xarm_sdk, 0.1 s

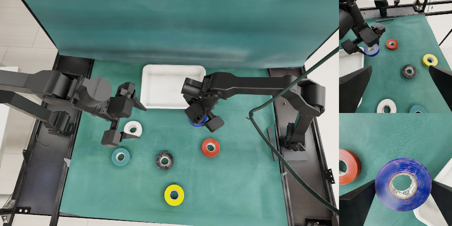R 71 -85 72, -10 13 -99, 79 61 0, 71. L -38 119 272, -8 -75 -65, -99 12 -2, 86. Camera -242 20 865, 38 2 -93, 6 -100 1
right.set_servo_cartesian([70.6, -85.2, 71.8, 179.9, -9.5, 127.7])
right.set_gripper_position(703)
left.set_servo_cartesian([-37.5, 119.2, 272.1, -178.5, -49.2, -98.2])
left.set_gripper_position(850)

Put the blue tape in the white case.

right.set_servo_cartesian([135.9, -71.2, 73.5, 179.9, -9.6, 128.8])
right.set_gripper_position(303)
left.set_servo_cartesian([-37.5, 119.1, 272.2, -178.6, -49.2, -98.1])
